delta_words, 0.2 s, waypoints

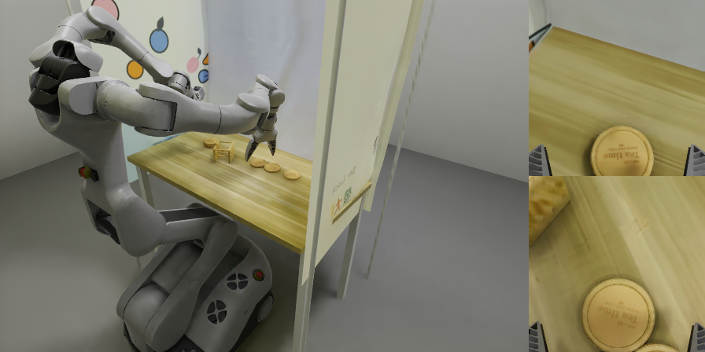R -17 715 1327, -14 95 27, 89 0 46, 119. L -279 658 1513, 17 81 56, 96 0 -30, 114. Camera 766, 0 53 85, 100 -1 0

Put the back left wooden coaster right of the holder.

R left 2 down 5 away 3 tipaway 0 close 28 L right 0 tipaway 0 open 2
